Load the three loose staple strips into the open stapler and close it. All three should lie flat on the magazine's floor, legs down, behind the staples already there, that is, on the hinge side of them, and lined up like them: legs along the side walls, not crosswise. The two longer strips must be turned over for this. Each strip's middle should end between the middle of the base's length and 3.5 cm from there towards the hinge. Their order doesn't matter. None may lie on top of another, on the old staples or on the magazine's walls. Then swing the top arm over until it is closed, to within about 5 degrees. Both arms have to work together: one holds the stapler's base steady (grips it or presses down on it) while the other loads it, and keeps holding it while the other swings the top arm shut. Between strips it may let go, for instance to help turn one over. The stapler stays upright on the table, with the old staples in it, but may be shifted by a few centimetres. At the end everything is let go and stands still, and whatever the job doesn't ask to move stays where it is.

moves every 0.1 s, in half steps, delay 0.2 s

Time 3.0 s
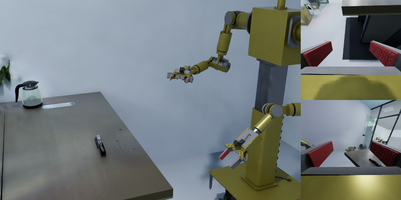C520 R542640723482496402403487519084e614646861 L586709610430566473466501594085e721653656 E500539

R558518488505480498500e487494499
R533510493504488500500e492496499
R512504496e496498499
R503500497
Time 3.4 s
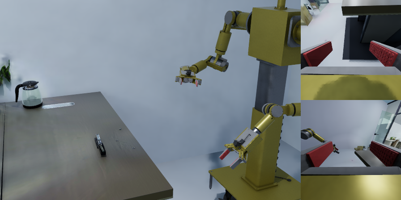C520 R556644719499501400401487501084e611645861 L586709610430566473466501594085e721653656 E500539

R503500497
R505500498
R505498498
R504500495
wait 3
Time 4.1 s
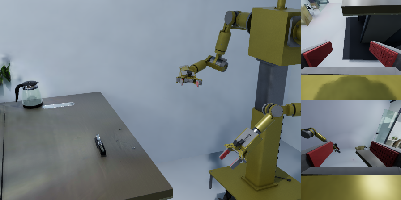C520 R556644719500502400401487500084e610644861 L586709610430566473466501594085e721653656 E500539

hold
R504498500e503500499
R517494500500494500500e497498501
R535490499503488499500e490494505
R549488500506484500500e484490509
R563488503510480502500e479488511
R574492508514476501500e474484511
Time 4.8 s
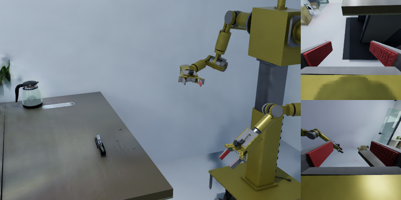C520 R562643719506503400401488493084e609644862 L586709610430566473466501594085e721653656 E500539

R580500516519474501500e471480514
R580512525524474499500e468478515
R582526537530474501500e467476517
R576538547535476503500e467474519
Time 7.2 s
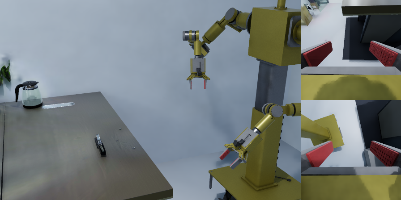C520 R578675786502596473400500492084e582615879 L586709610430566473466501594085e721653656 E500539

L496500509503500499500e496500500
L482500536508504497500e483500500
L464498570513508494500e467500498
L452494601516512491500e449498497
L446488633520518488500e436494499
L445476661520526486500e424490496
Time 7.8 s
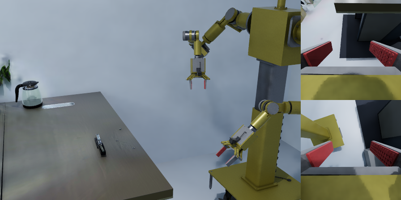C520 R578675786502596473400500492084e582615879 L581709620432570480469497595085e715652655 E500539

L453466679518532481500e413484496
L471454695515538478500e405476497
L492444697511542477500e402470498
L518440683504546474500e401462500
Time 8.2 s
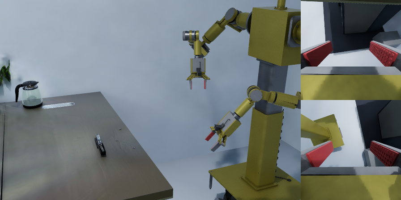C520 R578675786502596473400500492084e582615879 L573706651439579501484486598085e701651655 E500539

L542436661495550474500e402456503
L560436627488550476500e411452504
L576442596482550474500e416448506
L577444567478548479500e422446506
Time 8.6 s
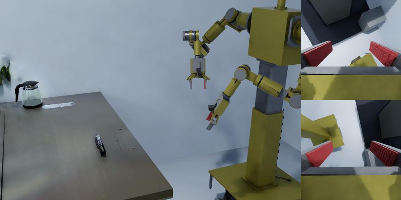C520 R578675786502596473400500492084e582615879 L580693693465591522519483597085e678642655 E500539

L574450535475542482500e435448507
L566458513474536483500e445452509
L551464501477528487500e456458509
L533472492482520491500e470470505
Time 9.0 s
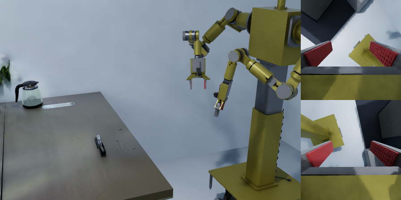C520 R578675786502596473400500492084e582615879 L597682706488598514548493587085e663631656 E500539

L520482493489512496500e481482503
L505492498e494492500
hold
hold
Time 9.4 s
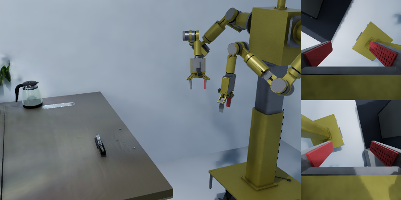C520 R578675786502596473400500492084e582615879 L603678704495600504559499581085e657626657 E500539

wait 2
B505500501
B510500502
B515500503
B518500503
B519500503
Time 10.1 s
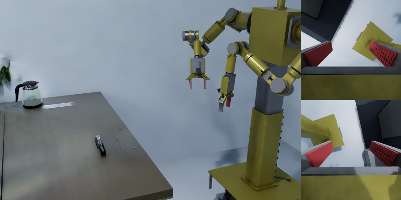C520 R577675786502596473400500492084e581615879 L602678704495600504559500581085e656625656 E500539

B519500504
B519500504
B520501504
B520501504
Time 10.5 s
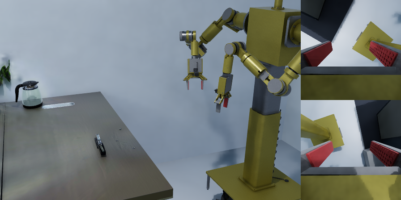C520 R572675783502596473400500492084e576615877 L598678702495600504559500581085e652625655 E500539

B520501504
B519501503
B519501503
B519501503
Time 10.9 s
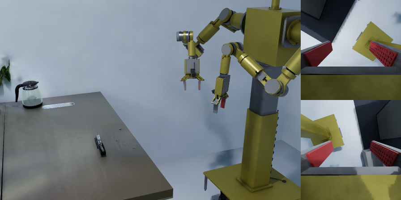C520 R567675780502596473400500491084e570615874 L594678699495600504558500581085e648625652 E500539

B519501504
B519501504
B519501504
B519501504
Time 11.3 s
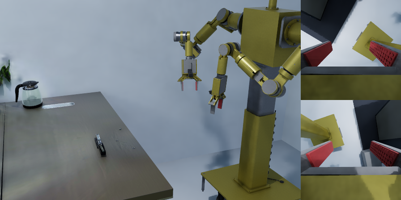C520 R562675778502596473400500490084e565615871 L590678697495600504558500582085e644625650 E500539

B519501504
B520501504
B520501504
B520501504
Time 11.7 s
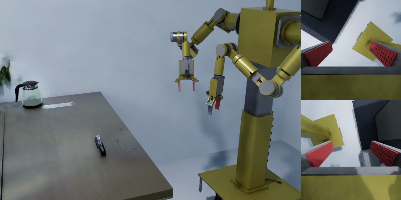C520 R557675775503596473401500490084e559615869 L585678694495600504557500582085e640625648 E500539

B519501503
B519501503
B519501504
B519501504
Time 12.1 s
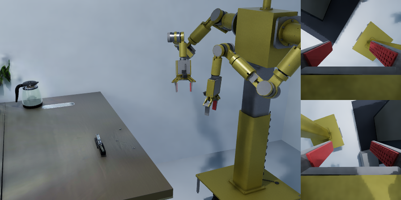C520 R553675772503596473401500489084e554615866 L581678692495600504556500583085e636625646 E500539

B519501504
B519501504
B519501504
B520501504
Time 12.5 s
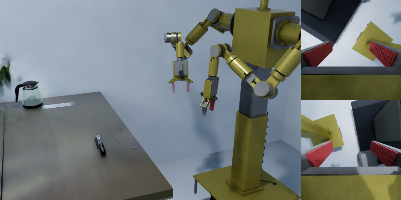C520 R548675769503596473401500488084e549615863 L577678689495600504556500583085e632625644 E500539

B520501504
B520501503
B519501503
B519501504
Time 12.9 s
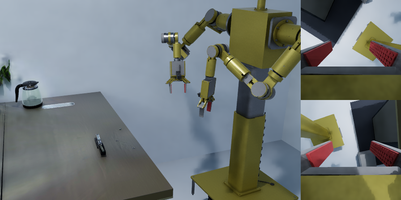C520 R544675767503596473401500488084e544615860 L573678687495600504555500583085e629625642 E500539

B519501504
B519501504
B519501504
B519501504
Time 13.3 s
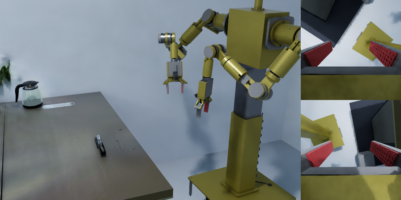C520 R539675764503596473401500487084e539615858 L569678684495600504555500584085e625625639 E500539

B519500504
B520500504
B520501503
B520501503
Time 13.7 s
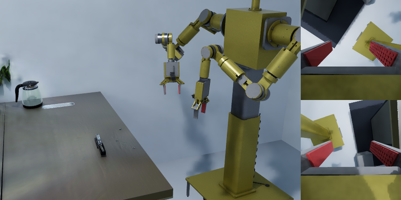C520 R534675761504596473401500486084e533615854 L564678681495600504554500584085e621625637 E500539

B520501504
B519501504
B519501504
B519501504
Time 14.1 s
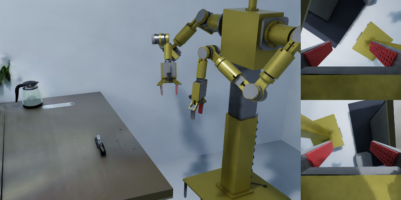C520 R529675758504596473401500486084e527615851 L560678678495600504554500584085e617625634 E500539

B519501504
B519501504
B519501504
B519501504
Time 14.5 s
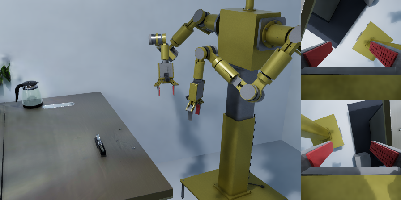C520 R524675755504596474401500485084e522615848 L556678675495600504553500585085e613625632 E500539

B519501504
B520501503
B520501503
B520501504
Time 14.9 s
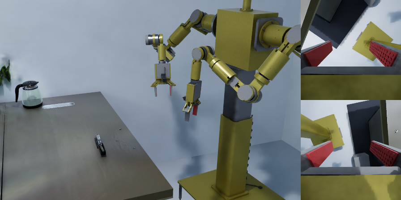C520 R520675752504596474401500484084e517615845 L552678673495600504552500585085e609625629 E500539

B519501504
B519501504
B519501504
B519501504
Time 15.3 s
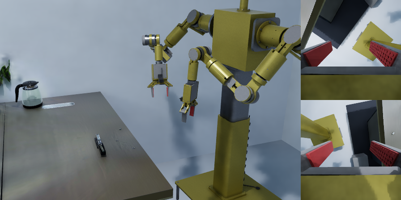C520 R515675749504596474401500484084e512615843 L548678670495600504552500585085e606625627 E500539

B519500504
B520500504
B520501503
B520501503
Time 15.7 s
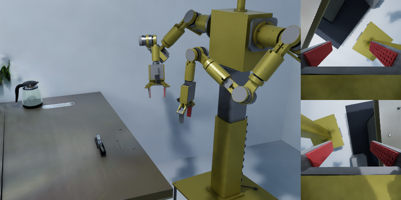C520 R510675746505596474401500483084e506615839 L544678667495600504551500586085e602625625 E500539

B519501504
B519501504
B519501504
B519501504
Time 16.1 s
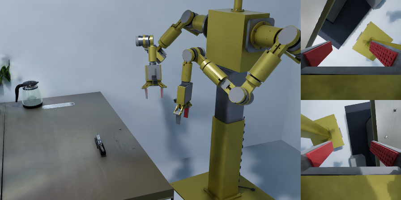C520 R506675743505596474402500482084e501615836 L540678664495600504551500586085e598625622 E500539

B520501504
B520501504
B520501504
B519501503
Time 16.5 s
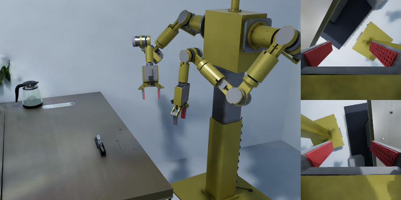C520 R502675740505596474402500481084e496615833 L536678661495600504550500587085e595625620 E500539

B519501503
B519501504
B519501504
B519501504
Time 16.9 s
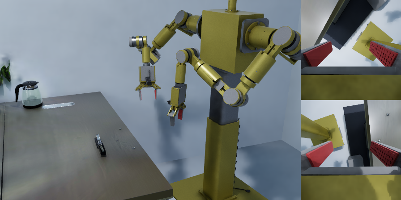C520 R497675736505596474402500481084e490615830 L532678658495600504550500587085e590625617 E500539

B519501504
B519500504
B519500504
B520500504
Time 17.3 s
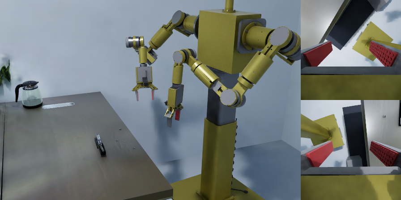C520 R492675733505596474402500480084e485615826 L528678655495600504549500587085e587625614 E500539

B520501503
B520501503
B520501504
B519501504
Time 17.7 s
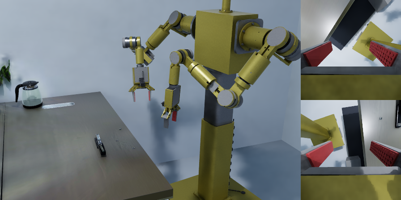C520 R488675730505596474402500479084e480615823 L524678652495600503548500588085e583625612 E500539

B519501504
B519501504
B519501504
B519501503
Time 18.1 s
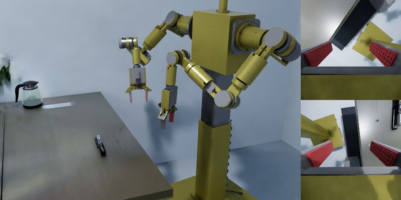C520 R483675726506596474402500479084e475615820 L520678649495600503548500588085e579625609 E500539

B520501504
B520501504
B520501504
B519501504
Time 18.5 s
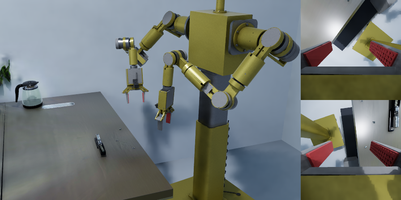C520 R479675724506596474402500478084e471615817 L516678647495600503547500588085e576625607 E500539

B519501504
B519501503
B519500503
B520500504
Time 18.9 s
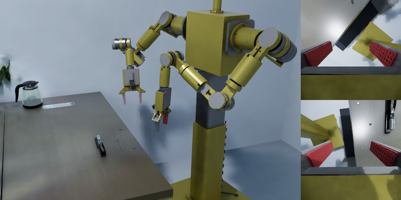C520 R475675720506596474403500477084e465615813 L512678643495600503547500588085e573625604 E500539

B520500504
B520501504
B519501504
B519501504
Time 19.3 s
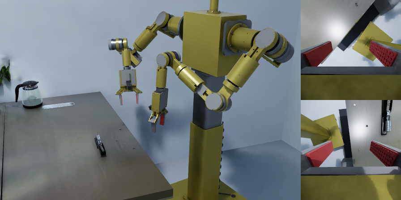C520 R470675717506596474403500477084e460615810 L508678640494600503546500589085e568625601 E500539

B519501504
B519501504
B519501504
B519501504
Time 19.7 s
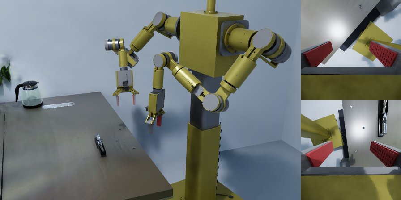C520 R466675714506596474403500476084e455615807 L505678637494600503545500589085e565625599 E500539

B519501503
B520501503
B520501504
B520501504
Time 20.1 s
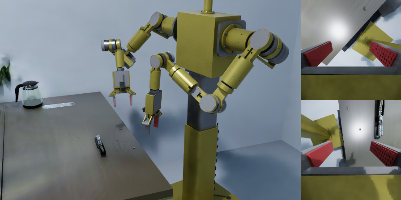C520 R461675710506596474403500475084e450615803 L500678634494600503545500589085e561625596 E500539

B520501504
B519501504
B519500504
B519500504
